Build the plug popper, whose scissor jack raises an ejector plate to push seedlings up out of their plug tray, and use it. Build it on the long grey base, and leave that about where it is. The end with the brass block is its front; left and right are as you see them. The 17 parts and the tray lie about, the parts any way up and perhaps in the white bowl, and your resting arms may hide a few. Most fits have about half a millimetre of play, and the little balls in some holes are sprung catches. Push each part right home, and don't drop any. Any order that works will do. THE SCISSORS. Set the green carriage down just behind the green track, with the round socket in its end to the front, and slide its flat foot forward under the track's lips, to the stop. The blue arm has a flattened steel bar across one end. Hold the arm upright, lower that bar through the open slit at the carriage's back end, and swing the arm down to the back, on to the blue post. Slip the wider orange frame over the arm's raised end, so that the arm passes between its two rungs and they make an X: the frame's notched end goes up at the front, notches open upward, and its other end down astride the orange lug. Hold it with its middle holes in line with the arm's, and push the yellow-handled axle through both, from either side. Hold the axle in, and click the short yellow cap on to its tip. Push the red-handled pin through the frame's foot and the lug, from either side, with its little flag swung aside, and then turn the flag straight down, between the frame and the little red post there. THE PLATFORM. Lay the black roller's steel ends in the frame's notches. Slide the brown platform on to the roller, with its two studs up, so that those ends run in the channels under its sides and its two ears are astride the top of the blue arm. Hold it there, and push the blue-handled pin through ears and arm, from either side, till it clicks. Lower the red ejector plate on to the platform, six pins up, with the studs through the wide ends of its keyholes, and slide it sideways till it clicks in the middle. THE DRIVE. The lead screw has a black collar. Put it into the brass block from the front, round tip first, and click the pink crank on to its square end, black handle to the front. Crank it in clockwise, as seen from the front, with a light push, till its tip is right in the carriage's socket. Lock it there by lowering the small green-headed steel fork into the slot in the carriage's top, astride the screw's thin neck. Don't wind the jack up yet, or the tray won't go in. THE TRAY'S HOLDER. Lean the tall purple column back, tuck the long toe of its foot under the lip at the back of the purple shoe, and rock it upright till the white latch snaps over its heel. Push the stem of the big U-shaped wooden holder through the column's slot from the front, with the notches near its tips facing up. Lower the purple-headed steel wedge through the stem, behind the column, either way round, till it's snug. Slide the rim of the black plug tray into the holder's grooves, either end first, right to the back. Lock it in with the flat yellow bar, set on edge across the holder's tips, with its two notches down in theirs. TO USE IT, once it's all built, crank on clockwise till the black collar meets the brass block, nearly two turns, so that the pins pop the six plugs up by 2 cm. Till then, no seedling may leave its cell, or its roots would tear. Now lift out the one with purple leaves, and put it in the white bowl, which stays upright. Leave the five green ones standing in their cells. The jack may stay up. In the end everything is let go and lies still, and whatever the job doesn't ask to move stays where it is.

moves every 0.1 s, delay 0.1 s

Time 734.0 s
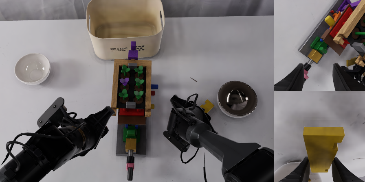C563 R547732348537581546430491571029 L475685316521588543570456557037

R491485487509514523490
R490486488509514523490
R490485489508514524490
R489485490508514524490
R488485490508514524490
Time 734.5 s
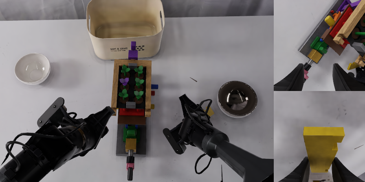C563 R545727343522585548450467580029 L475685316521588543570456557037

R488485490508514524490
R488485490507514524490
R488484491507514524490
R488484491507514524490
R488484491507514525490
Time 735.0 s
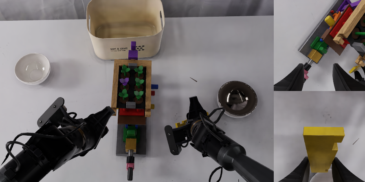C563 R542723338506585552478450584029 L475685316521588543570456557037

R487484491506514525490
R487483492506514525490
R487483493505514525490
R487483493505514525490
R487483493505514526490
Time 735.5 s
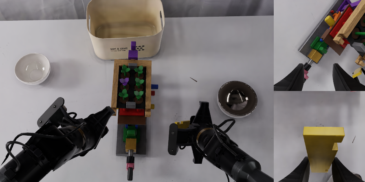C563 R538719334491582557510444582029 L475685316521588543570456557037

R486482493505514526490
R486482494504513526490
R486481495504513526490
R486481495504513526490
R486481495503513527490
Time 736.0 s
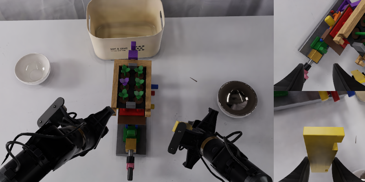C563 R535714330478575562542450576029 L475685316521588543570456557037

R485481495503512527490
R484481495503511526490
R483481495502511527490
R483481496501511527490
R483480496501510527490
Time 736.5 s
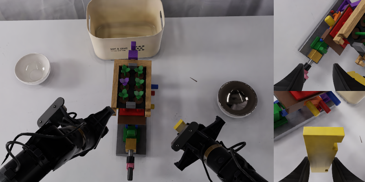C563 R531710327466567566568468567029 L475685316521588543570456557037

R483480497501510527490
R483480497500510527490
R483479498500510528490
R483479498499510528490
R483479499499509528490
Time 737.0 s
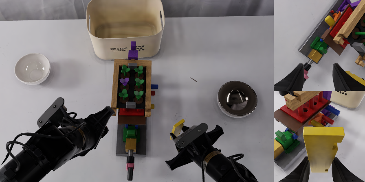C563 R526707325455556569583496556029 L475685316521588543570456557037

R483479499498509527490
R483479500498508527490
R483480501497508527490
R483481501496508528490
R483482501495508527490
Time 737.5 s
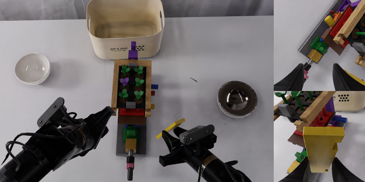C563 R520702324447545572585529545029 L475685316521588543570456557037

R483484502495508527490
R483484503494507526490
R483485503494507526490
R482485504494507526490
R482483505494507526490
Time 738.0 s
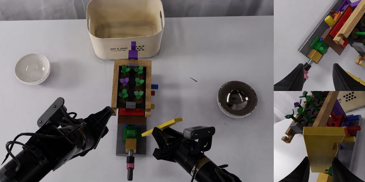C563 R513698323441534573574560531029 L475685316521588543570456557037

R482483506494507527490
R482481507495507527490
R481480507495506527490
R481479508495506527490
R480480508495506527490
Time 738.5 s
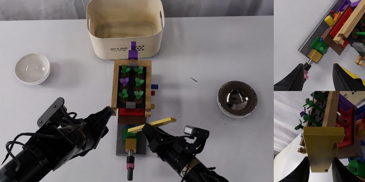C563 R507696324439524575552584516029 L475685316521588543570456557037

R480480508495506527490
R480481508495506527490
R481481508496507527490
R481481509496507528490
R482481510496506527490
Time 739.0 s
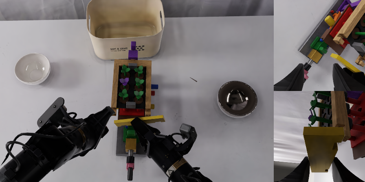C563 R498693326439512578522597503029 L475685316521588543570456557037

R488483508498504520490
R494486510500503512490
R498489512502502506490
R499491513502502504490
R499491513503501503490
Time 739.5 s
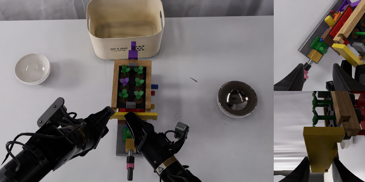C563 R495691329441505580504600496029 L475685316521588543570456557037

R498491511503501503490
R498490511503501503490
R498490511503500503490
R499490509503500502490
R498491506503500502490
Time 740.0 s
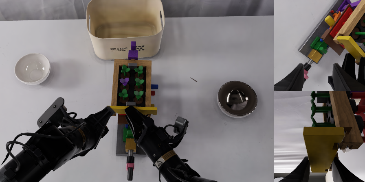C563 R495691333441505581502600496029 L475685316521588543570456557037

R498491504503500502490
R498491503503500501490
R498490502503501501490
R498490502503501502490
R498490502503501501490
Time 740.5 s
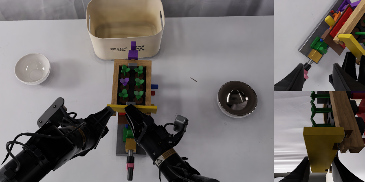C563 R494691334441504581502600496029 L475685316521588543570456557037

R499491502503501501490
R499491502503500501490
R499491502503500501490
R499491502503501501490
R499491502503501502490
R499491502503501502490
R499491502503501501490
R499491502
R499491501
R499491501
R499491502
R499491502
R499491501
R499491501
R499491502
R499491502
R498491501
R498491501
R499491502
R499491502
R499491502
R498491501
R498491501
R498491501
R499491502
R498491501
R499492501
R499493501
R500493501
R499493501
R499493501
R499492501
R499493501
R499493502
R500493501
R499493501
R499493501
R499493501
R500493501
R499493501
R499493501
R499493501
R499493501
R499493501
R500494501
